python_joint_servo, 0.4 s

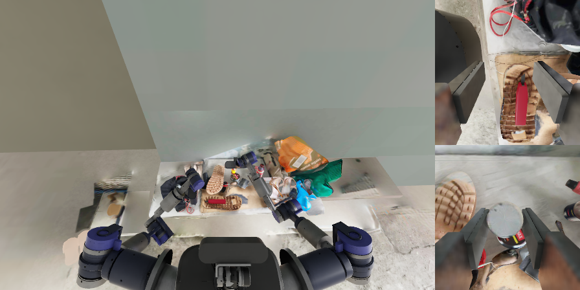R joints 145 -94 -101 -55 -4 82 25, 689 -103 155, 50 1 -87, 3 -100 0, 29. L joints 50 96 -58 -90 -21 124 -146, 430 167 170, 0 0 -100, 100 -1 0, 44. Camera -108 40 1339, 65 -1 -76, -1 -100 1
right.servo_j([2.525, -1.635, -1.758, -0.968, -0.066, 1.429, 0.436])
right.gripper.move(0.029)
left.servo_j([0.870, 1.680, -1.010, -1.565, -0.368, 2.165, -2.556])
left.gripper.move(0.044)

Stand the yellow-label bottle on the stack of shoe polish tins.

right.servo_j([2.460, -1.617, -1.761, -1.022, -0.061, 1.417, 0.434])
right.gripper.move(0.000)
left.gripper.move(0.042)
